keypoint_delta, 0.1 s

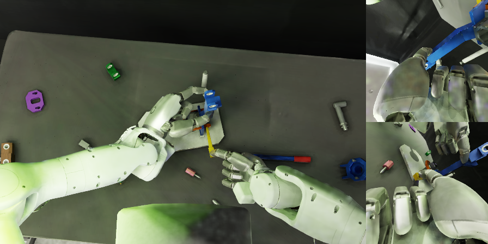R 79 990 209, -93 16 34, -18 -98 0, 10, tips -46 -82 194, -45 -100 194, -29 -73 101, -9 -77 96, 10 -85 87. L 65 886 306, 94 28 19, -19 0 98, 25, tips -44 80 195, -44 113 194, -23 80 98, -2 81 92, 15 86 84. Camera 1053, 0 96 28, 100 0 0

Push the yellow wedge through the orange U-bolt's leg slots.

R499499504498490500502510500t500500500m500500500 L500500500505500476495500524i500500500m500500500
